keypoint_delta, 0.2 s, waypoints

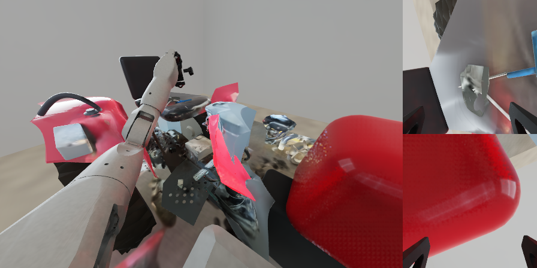R 400 202 76, 44 59 68, -60 -37 71, 89. L -160 151 883, -5 66 75, 22 74 -63, 84. Base. Head 33 35. Camera 799, 0 57 82, 100 1 0

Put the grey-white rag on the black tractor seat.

done
